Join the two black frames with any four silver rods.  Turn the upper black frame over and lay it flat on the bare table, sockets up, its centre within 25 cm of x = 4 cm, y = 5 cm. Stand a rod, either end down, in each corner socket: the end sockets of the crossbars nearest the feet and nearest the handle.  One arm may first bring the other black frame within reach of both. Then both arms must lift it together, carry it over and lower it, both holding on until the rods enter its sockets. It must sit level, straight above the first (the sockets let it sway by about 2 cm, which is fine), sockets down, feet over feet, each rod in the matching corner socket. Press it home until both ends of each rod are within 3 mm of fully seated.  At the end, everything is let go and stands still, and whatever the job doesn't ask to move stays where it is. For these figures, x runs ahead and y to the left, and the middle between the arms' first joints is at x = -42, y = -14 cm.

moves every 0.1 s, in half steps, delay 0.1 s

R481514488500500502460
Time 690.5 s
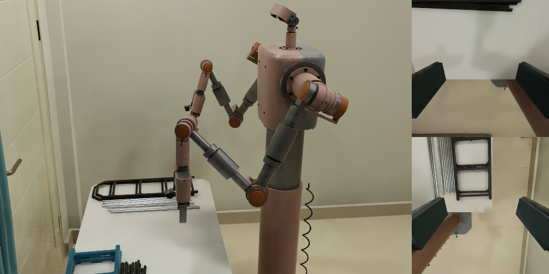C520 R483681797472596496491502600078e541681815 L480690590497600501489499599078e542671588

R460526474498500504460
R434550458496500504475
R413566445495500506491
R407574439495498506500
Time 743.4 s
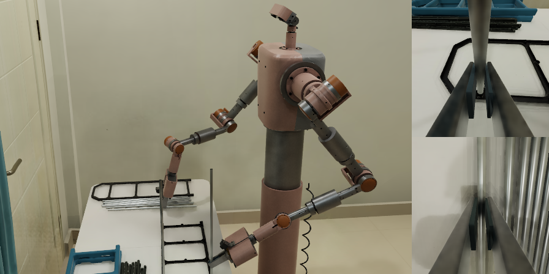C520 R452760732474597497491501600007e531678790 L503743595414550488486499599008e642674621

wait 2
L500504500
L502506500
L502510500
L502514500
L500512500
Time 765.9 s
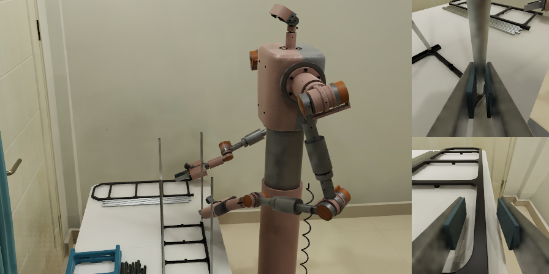C520 R462757803407536491490499599034e600684819 L496745693439550561570500571008e604688596

R500506500500500500466
R498502502500500500466
R500502500500500500485
R500502500500500500490
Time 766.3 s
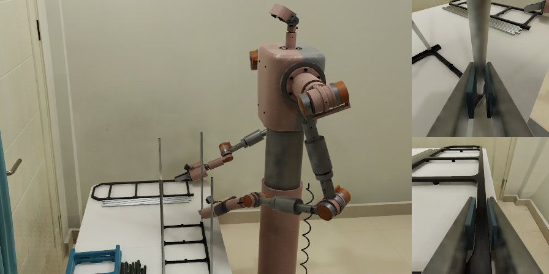C520 R462758803407536491490500599011e599684818 L496745693438550561570500571008e604688596

R500502502500500500489
R500502500500500500489
hold
hold
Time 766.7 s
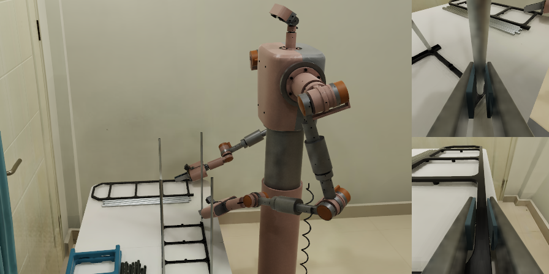C520 R462758803407536490490500599011e599684818 L496745693438550561570500571008e604688596

L500504502
L498506502
L498508500
L500510500
L500512500
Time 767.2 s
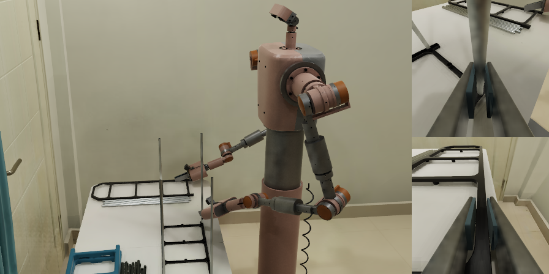C520 R462758803407536490490500599011e599684818 L496746693439550561570500571008e604689597

L500512502
L500512502
L500510500
L498508500
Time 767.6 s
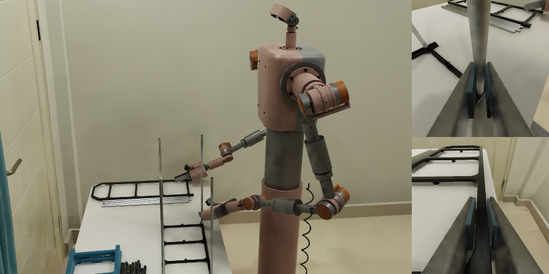C520 R462758803407536490490500599011e599684818 L495748694438549561570500571008e604689598

L500508500
L500506498
L500504498
L502504500
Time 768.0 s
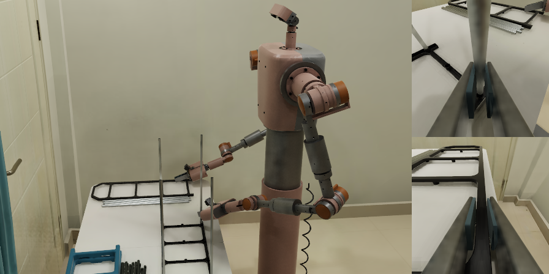C520 R462758803407536490490500599011e599684818 L495748695438549562570500571008e603689599

L502504498
L502504498
hold
L500500500
L500496500
L502486500
L500478500
L498466500
L498456502
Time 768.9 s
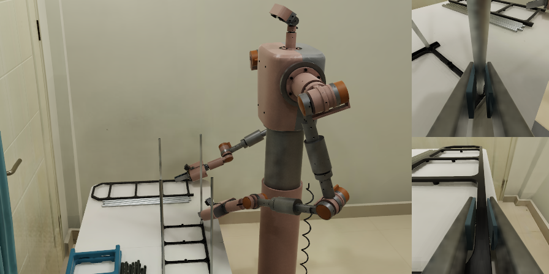C520 R462758803407536490490500599011e599684818 L495747693438550560570500571008e603689598

L498464502
L500476502
L500492502
L498502502
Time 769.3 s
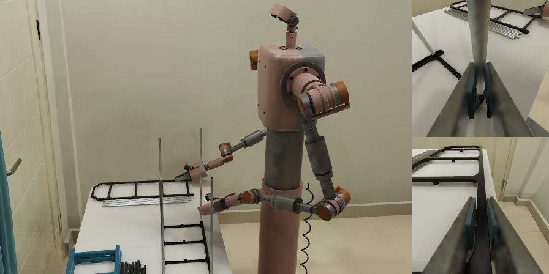C520 R462758803407536490490500599011e599684818 L495741693438550561570500571008e603688596

L498502502
hold
L500496502
L500496502
